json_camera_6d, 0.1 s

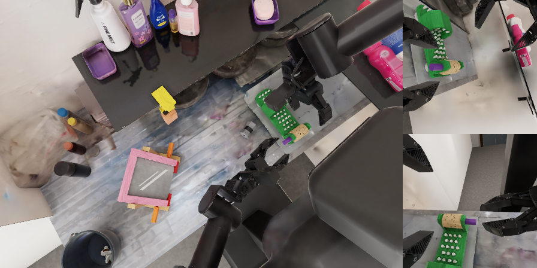R 365 -52 778, 43 58 69, -47 -51 72, 103. L 296 49 860, 73 -52 44, 55 83 8, 66. Camera 950, 0 -22 -98
{"right": {"position": [0.365, -0.052, 0.778], "rotation": [-0.771, 0.635, -0.045, -0.465, -0.515, 0.720], "gripper": 0.103}, "left": {"position": [0.296, 0.049, 0.860], "rotation": [0.403, -0.183, -0.897, 0.546, 0.834, 0.075], "gripper": 0.066}}

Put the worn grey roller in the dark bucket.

{"right": {"position": [0.367, -0.056, 0.773], "rotation": [-0.774, 0.632, -0.035, -0.458, -0.521, 0.720], "gripper": 0.103}, "left": {"position": [0.296, 0.049, 0.860], "rotation": [0.404, -0.183, -0.896, 0.546, 0.834, 0.076], "gripper": 0.067}}
